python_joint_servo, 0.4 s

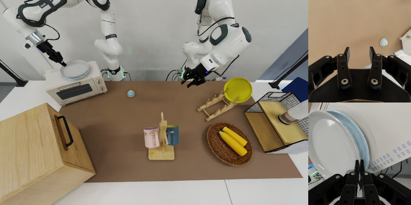R joints -28 -23 -31 -130 11 93 -35, 249 -656 224, 15 46 -87, -31 -82 -48, 5. L joints -6 -8 -6 -112 -32 104 6, 500 179 286, -6 -49 -87, -11 -86 49, 45. Camera 1011 -44 797, -59 5 -81, 3 100 4
right.servo_j([-0.488, -0.410, -0.541, -2.267, 0.194, 1.616, -0.602])
right.gripper.move(0.005)
left.servo_j([-0.103, -0.131, -0.105, -1.963, -0.564, 1.820, 0.104])
left.gripper.move(0.045)

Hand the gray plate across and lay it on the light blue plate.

right.servo_j([-0.490, -0.412, -0.541, -2.280, 0.189, 1.650, -0.609])
right.gripper.move(0.000)
left.gripper.move(0.046)
